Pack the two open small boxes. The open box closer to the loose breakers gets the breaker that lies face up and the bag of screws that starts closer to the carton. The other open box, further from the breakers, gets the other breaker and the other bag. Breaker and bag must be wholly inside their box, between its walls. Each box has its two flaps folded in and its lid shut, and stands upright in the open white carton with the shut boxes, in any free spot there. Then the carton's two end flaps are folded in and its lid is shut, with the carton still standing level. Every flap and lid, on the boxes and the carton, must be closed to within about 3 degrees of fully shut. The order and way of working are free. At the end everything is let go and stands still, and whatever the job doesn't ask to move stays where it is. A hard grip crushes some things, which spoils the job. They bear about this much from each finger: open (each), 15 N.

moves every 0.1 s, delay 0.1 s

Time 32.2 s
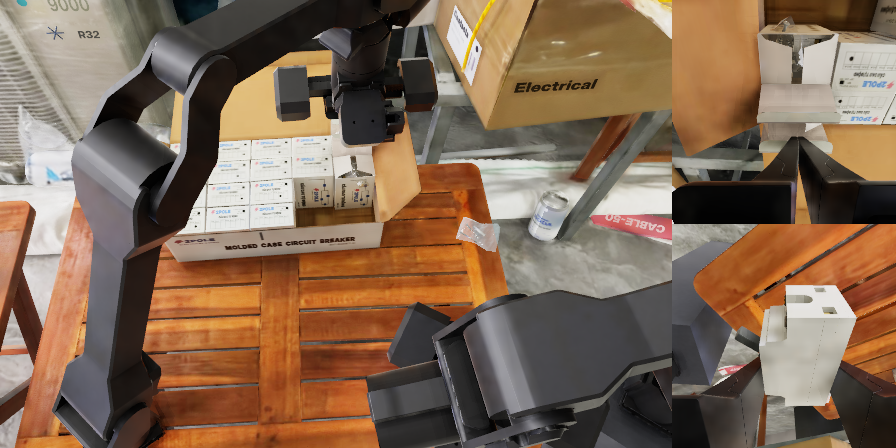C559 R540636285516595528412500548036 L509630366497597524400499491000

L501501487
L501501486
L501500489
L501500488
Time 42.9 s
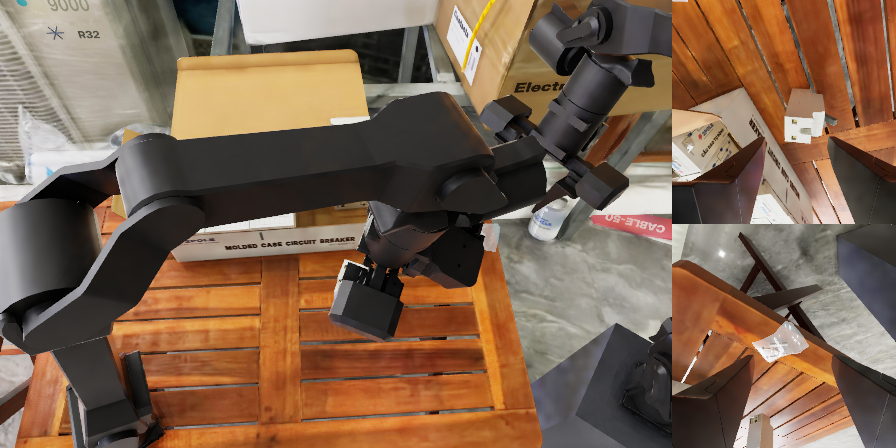C559 R564643344475594478563499423054 L512631315485597519465513407043

hold
hold
hold
R491514497500499500496 L495512501498500505500
R482527494 L490523502495499511500
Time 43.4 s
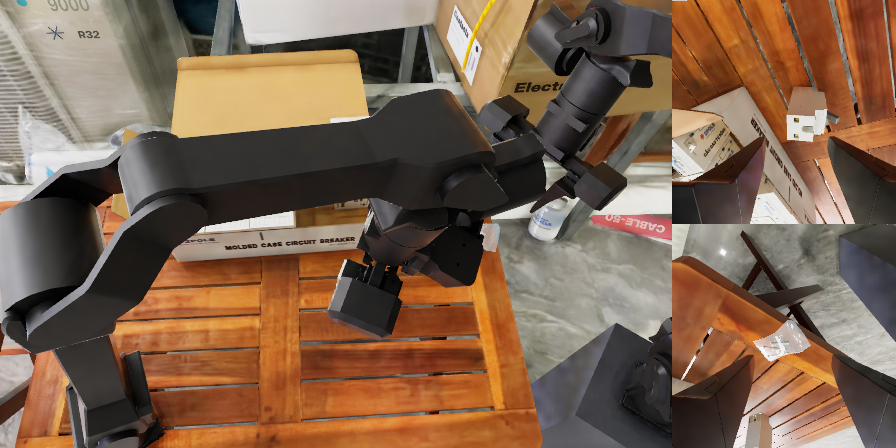C559 R564644344475594478564499424053 L512632316484597519464512407043

R479532492500499500493 L487529503494498514500
R481529493 L488529504494498514500
R489521496 L493517503497499508500
R494514497 L497506500499500503500
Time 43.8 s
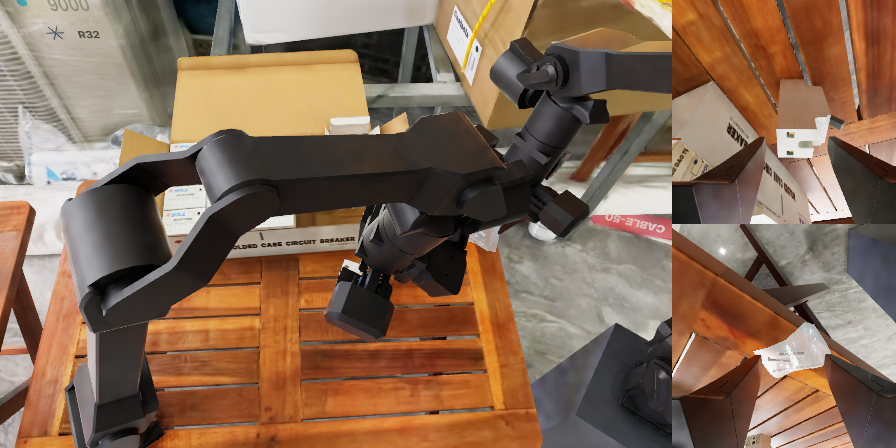C559 R556655341475595479565500424043 L508642317468594511465499406043

R498506499 L500499499500500500471
R499502500 L500500500500500500471
L500499500500500500485
L500500500500500500492
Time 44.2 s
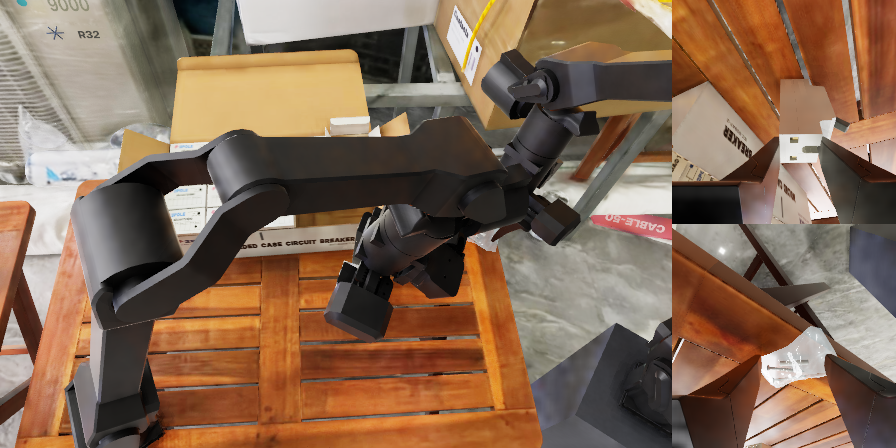C559 R555658340476595478565499424044 L507643317466594511465499406023

L500500501500500500492
L500500500500500500492
R500500501501500500478
R500500500500500500478
R500500499500500500489
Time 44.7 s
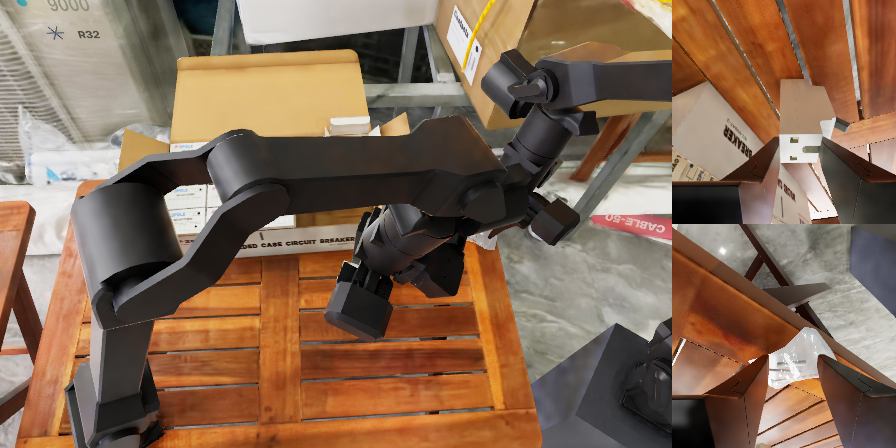C559 R555658340475595479565500424030 L507643317466594511465499406023

hold
R500501500500500500495
R501500500500500500495
R500500500500500500505 L499480500499507498490
L499461500499513496490
R510483504 L501449501500529491490
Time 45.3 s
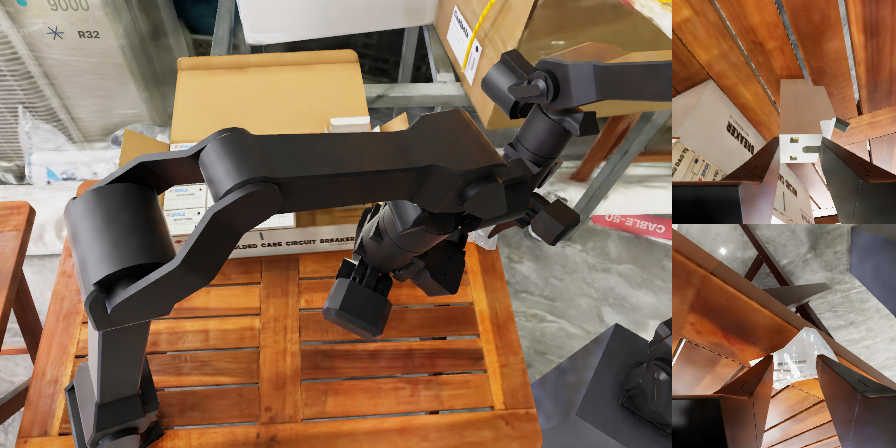C559 R555658340475595479565500424027 L507638317468594512460498408023

R520465509 L502450501501541488490
R515453514501516499500 L503456509504545490490
R506452517502531499500 L502462516506541493490
R496450519501544500500 L503477537505532500490
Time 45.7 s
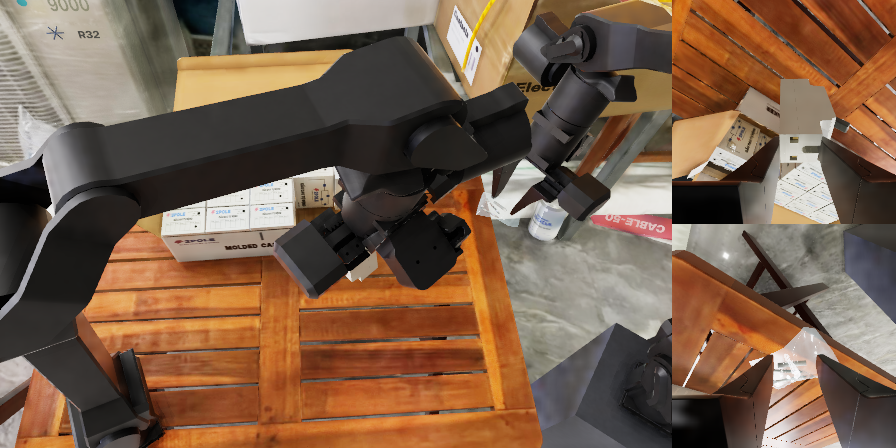C559 R561644344474595482555500416027 L508620319491597524419507441023

R493449520500550502500 L506487555505526504490
R494470512500531502500 L505495565505523507490
R498490504500510501500 L506496567506524508490
L505500560505520507490
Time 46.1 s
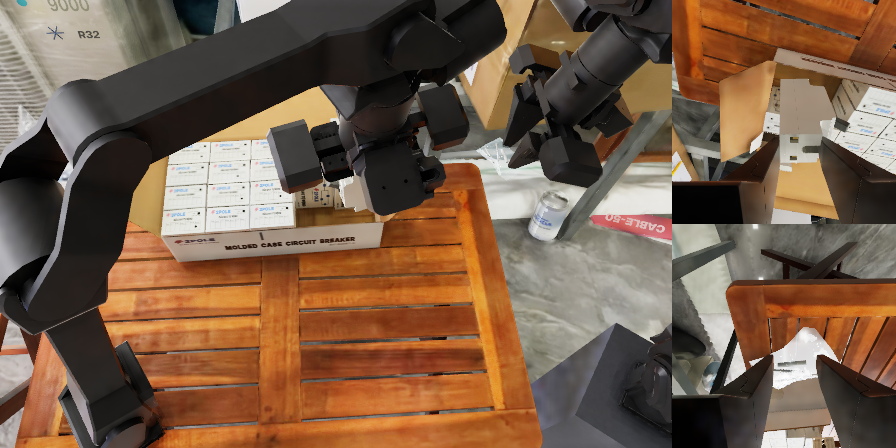C559 R558629349468595498505500400027 L510615341496595531403504475023

L503503553504515506490
L501509543502507503490
L499512536501503501490
L499508519
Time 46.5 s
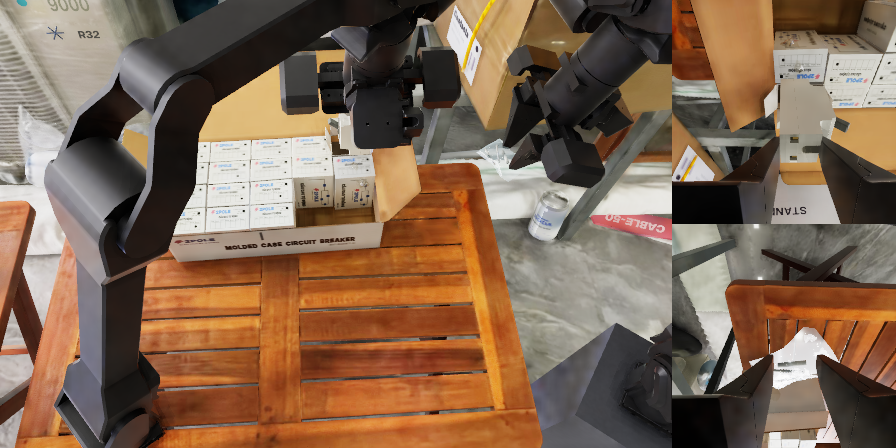C559 R558629349468595498507500400027 L511618360496594534400498493023

L500502507
hold
hold
hold
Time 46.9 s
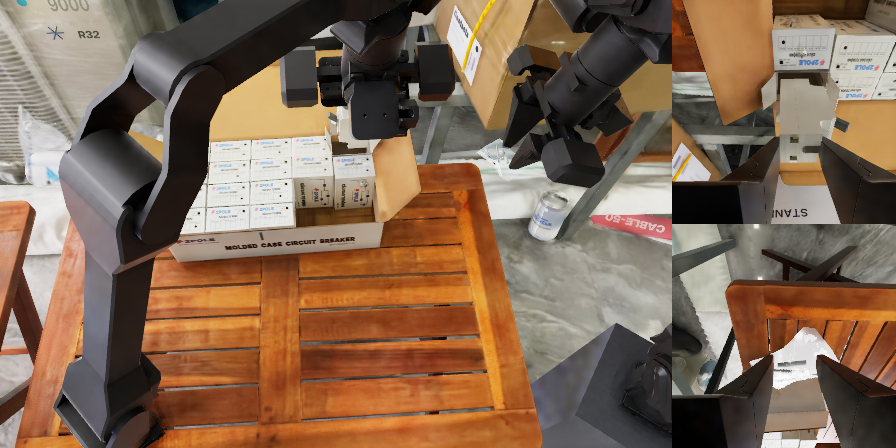C559 R558629349468595498507500400027 L511620364496594534400498493023

hold
L500501500
L501502500
L502504499
L501505501499499500490
L500504501
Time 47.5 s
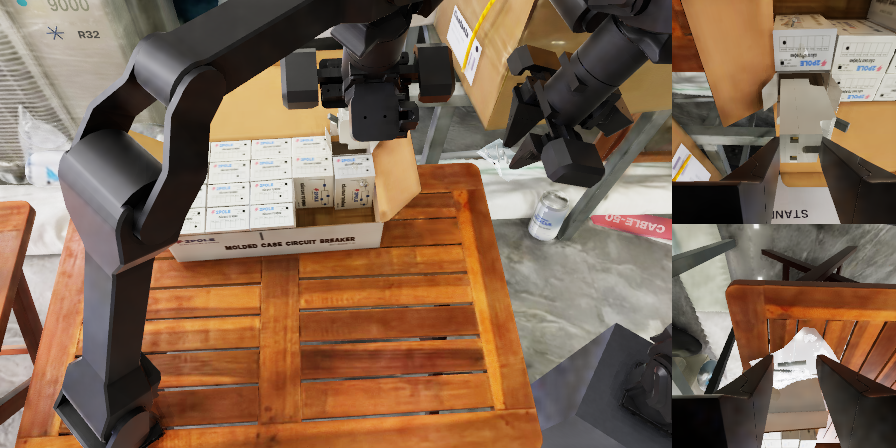C559 R558629349468595498507500400027 L511621364496594534400499493023

L500504500
L500505500
L500505500
L500505500
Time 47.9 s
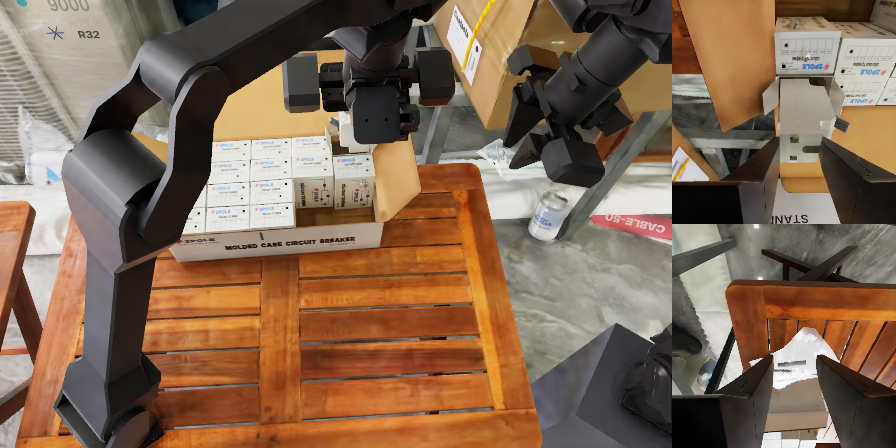C559 R558629349468595498507500400027 L512622364496594534400499493023

L500505500
L500503500
hold
hold
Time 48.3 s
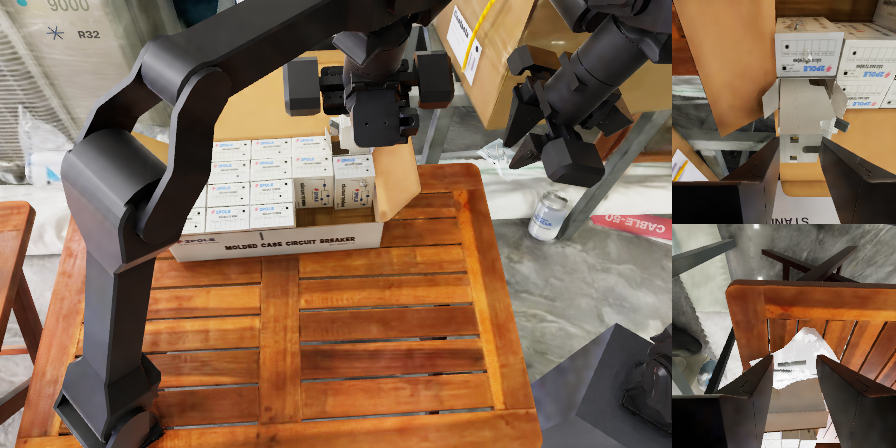C559 R558629349468595498507500400027 L512624364496594534400499493023

hold
L502509499
L504518500
L503524501
L501527501
L501521500
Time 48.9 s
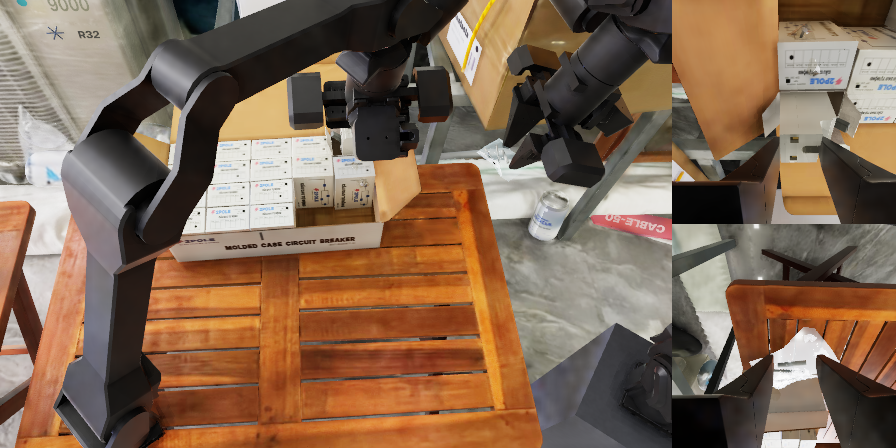C559 R558629349468595498507500400027 L512631364496594534400498493023

L501514500
L501507500
L500503500
hold
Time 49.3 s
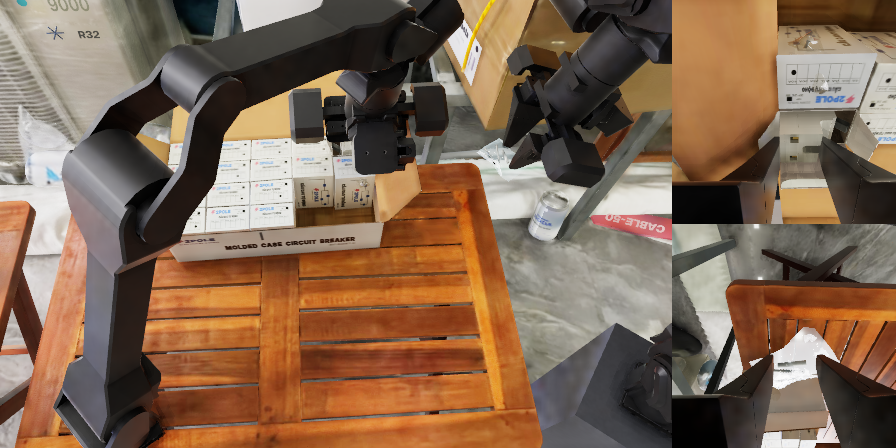C559 R558629349468595498507500400027 L512635364496594534400498493023

hold
L498500500500500500508
L497500500
L498500500500500500514
L499500499500500500505
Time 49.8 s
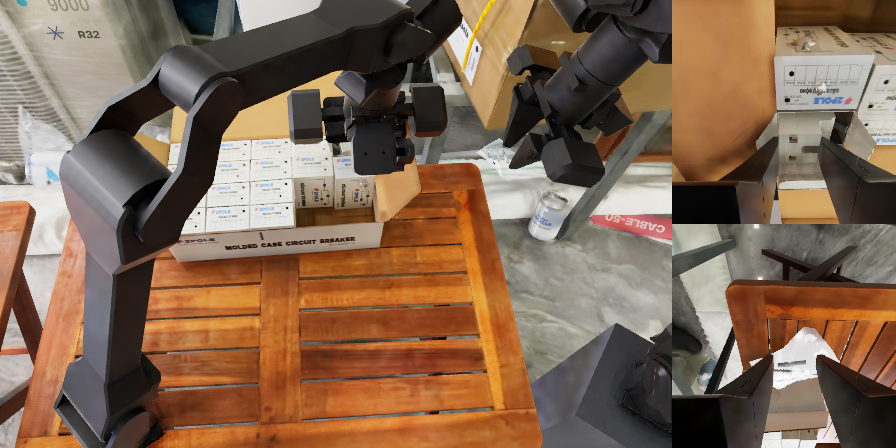C559 R558629349468595498507500400027 L512636364496594534400499492026

hold
L501500500500500500495
L500500500500500500506
hold
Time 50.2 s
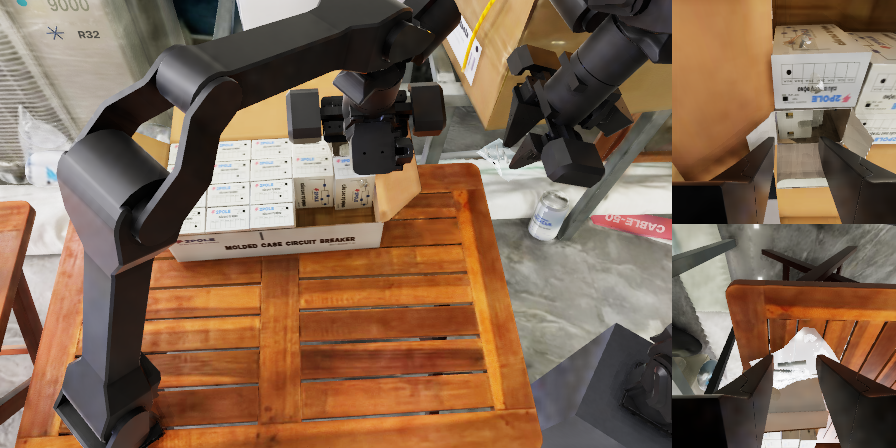C559 R558629349468595498507500400027 L512635364496594534400499492030

hold
hold
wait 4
L497482497
L496463493
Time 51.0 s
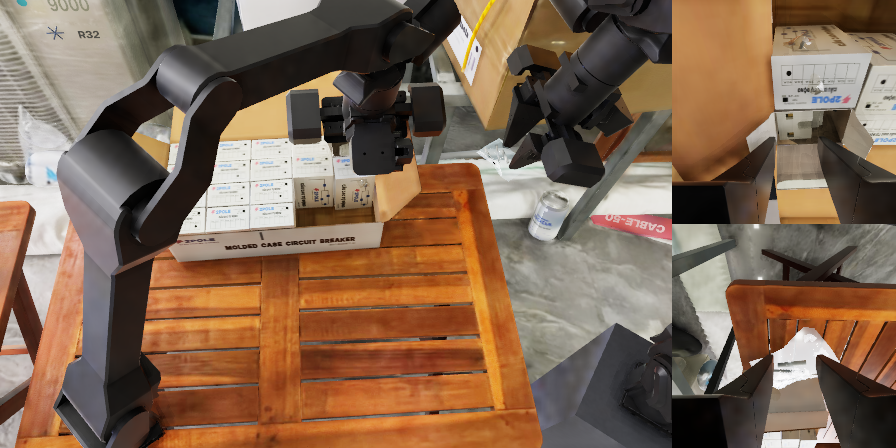C559 R558629349468595498507500400027 L512635364496594534400499492029

L473466489500500500510
L451480486500500501510
R470498506504498499500 L438491486501500501516
R440495513508495498500 L435493484501501501508
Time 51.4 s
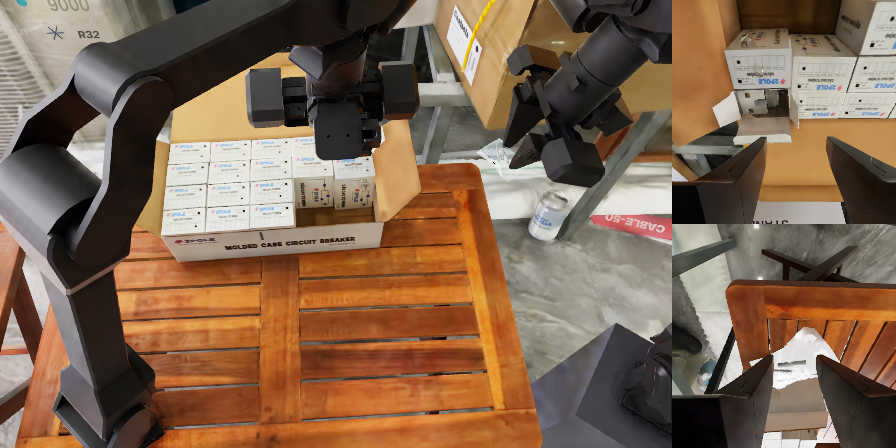C559 R557629350468595499508501400027 L499623359496594534400498492042

R424493516510496500500 L434493483500501500516
R425493517510500502500 L434493484500501500508
R425493516510503504500 L461496490500500500506
R426493516509505505500 L488499496
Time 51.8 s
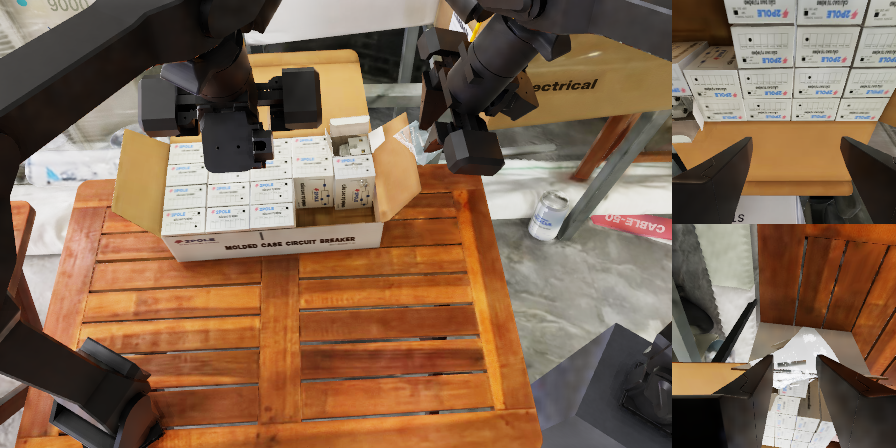C559 R528627356468594510511514402027 L474620353496594534400498493061

R457496510505503503500
R486499503
hold
hold
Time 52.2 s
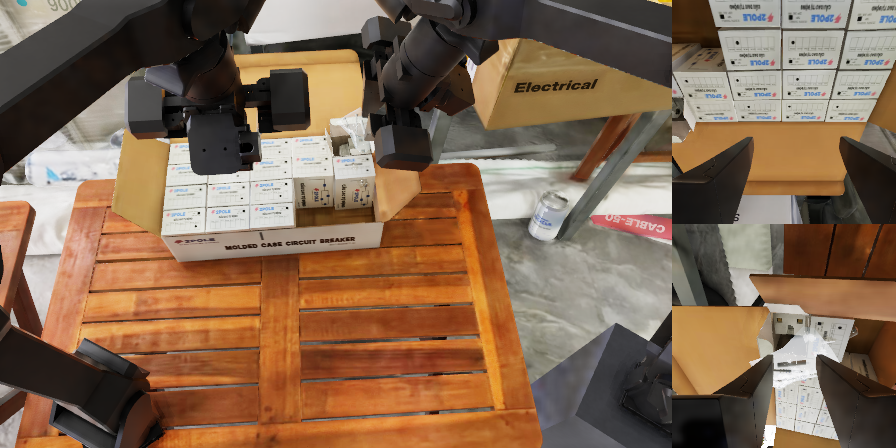C559 R514627359466593517507521402027 L472620353497594534400499493060

hold
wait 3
R487511502500499500500
R476521505500497500500
R479524505
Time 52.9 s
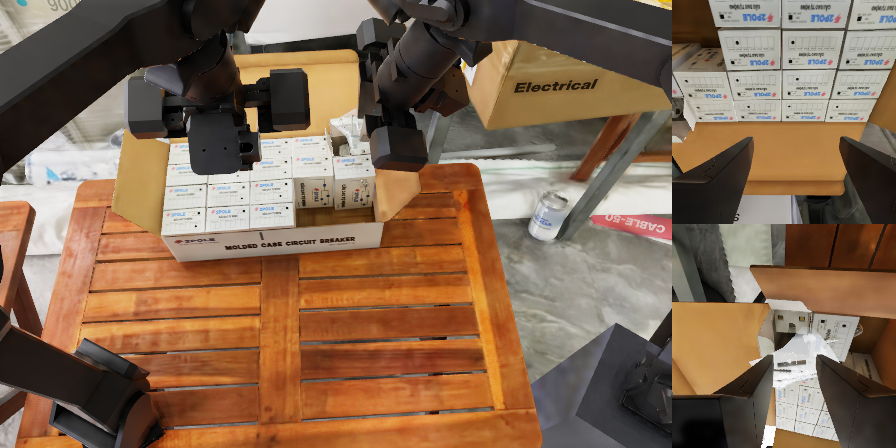C559 R511629360466593517509521403027 L472620353497594534400499493060

R489519503
R497510502
R499504501
R500500500500500500514
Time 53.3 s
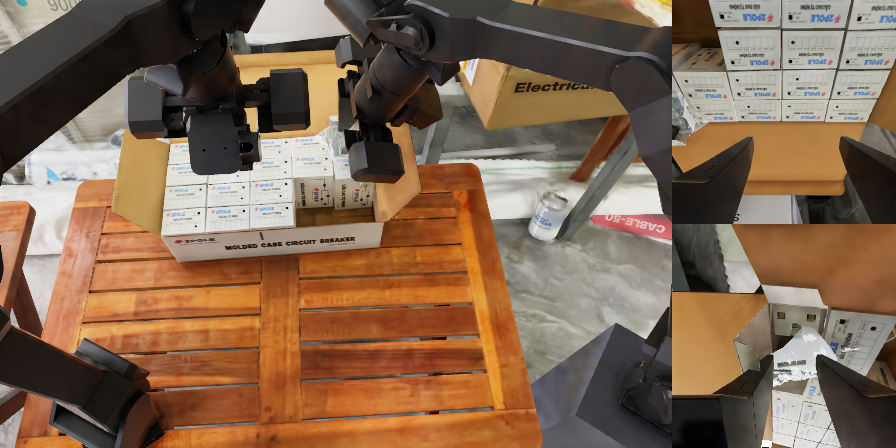C559 R506635361466593516510520403027 L472620353497594534400499493060

hold
hold
R500501500500500500487
R500501500500500500490
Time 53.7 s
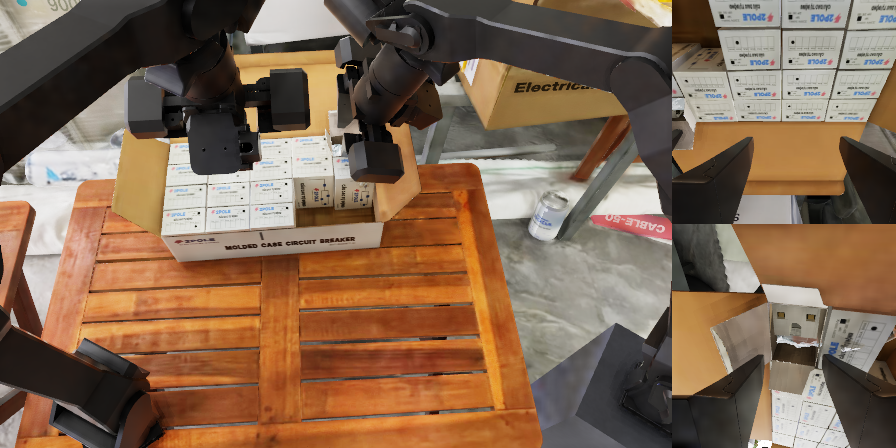C559 R506636361466593516510520403036 L472619353497594534400499493060

hold
hold
hold
hold
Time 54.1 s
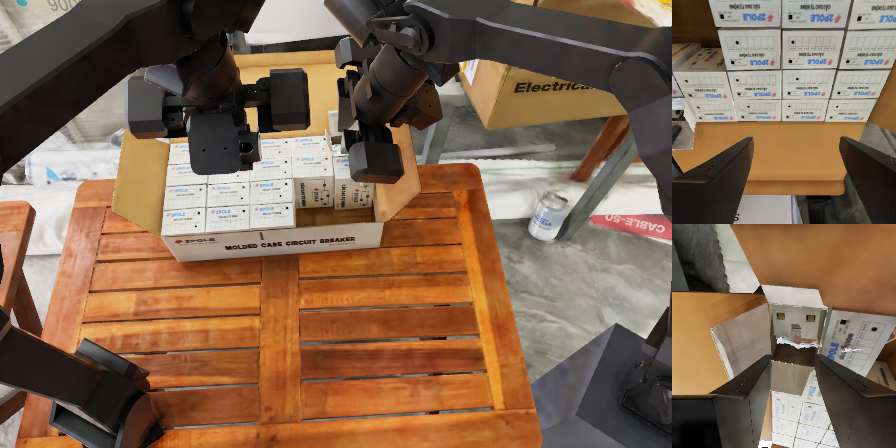C559 R506636361466593516510520403030 L472620353497594534400499493060

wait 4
R508481494
R517463488
R537462483
R552471481
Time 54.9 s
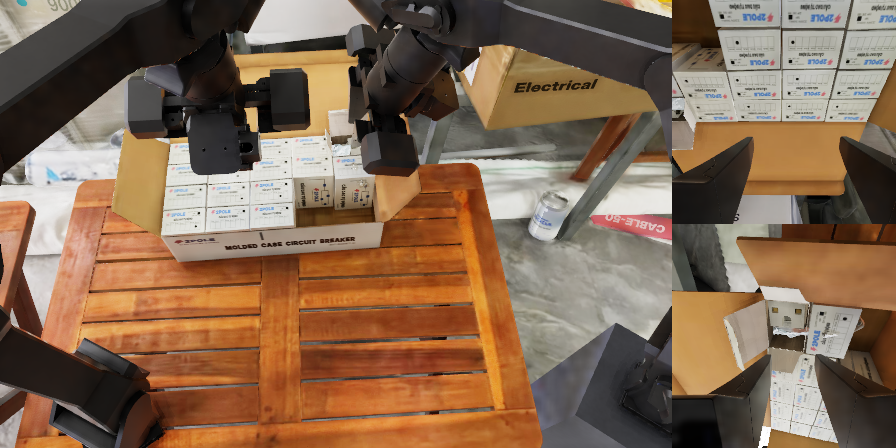C559 R511627358466593516510520403030 L472620353497594534400499493060

R560488481507496496491
R561498482514493492491
R553510483518489491486
R544516486519487491493
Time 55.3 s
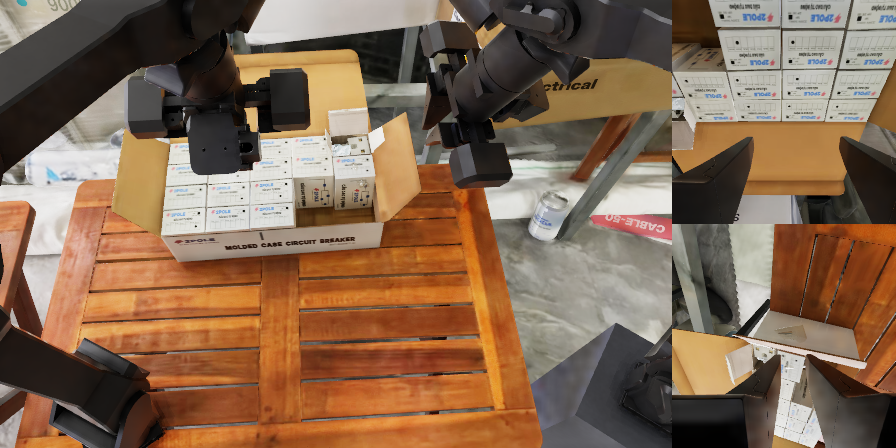C559 R534622350470592525518531407016 L472620353497594534400499493060

R522520490522481501494
R504520493524475512505
R490521495528472516500 L524504505500500500508
R485522495530471514500 L549508510500499500508
